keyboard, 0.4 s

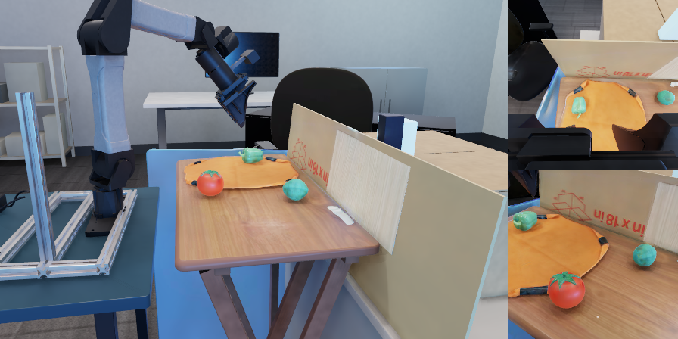R -44 184 1110, 61 78 14, 22 0 -97, 74. Camera 317, 0 28 96, 100 -1 0

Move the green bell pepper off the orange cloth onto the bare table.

> a2 f18 w23 j1
